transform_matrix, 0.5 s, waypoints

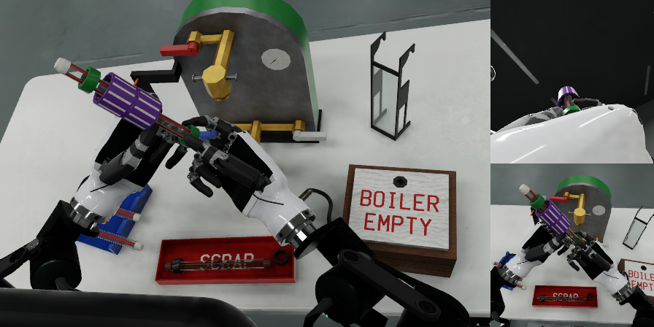R 320 -8 307, 15 44 89, 88 35 -32, 23, tips -42 127 187, -45 171 205, -49 122 152, -69 128 142, -89 134 133. L 315 18 337, -2 -64 77, 100 -1 2, 14, tips 37 103 197, 40 153 209, 44 111 154, 66 116 149, 87 119 142. Camera 6 -209 714, 53 25 -81, 13 -97 -22
right matrix: 0.456 0.877 0.150 0.320 -0.826 0.354 0.439 -0.008 0.332 -0.324 0.886 0.307; gripper: 0.023; thumb: -0.042 0.127 0.187; index: -0.045 0.171 0.205; middle: -0.049 0.122 0.152; ring: -0.069 0.128 0.142; little: -0.089 0.134 0.133
left matrix: 0.005 1.000 -0.019 0.315 -0.767 -0.008 -0.641 0.018 -0.641 0.018 0.767 0.337; gripper: 0.014; thumb: 0.037 0.103 0.197; index: 0.040 0.153 0.209; middle: 0.044 0.111 0.154; ring: 0.066 0.116 0.149; little: 0.087 0.119 0.142

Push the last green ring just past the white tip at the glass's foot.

right matrix: 0.457 0.877 0.146 0.319 -0.825 0.357 0.439 -0.018 0.333 -0.321 0.887 0.295; gripper: 0.028; index: -0.045 0.172 0.205; middle: -0.049 0.122 0.151
left matrix: 0.002 1.000 -0.018 0.316 -0.766 -0.010 -0.643 0.017 -0.643 0.015 0.766 0.335; gripper: 0.000
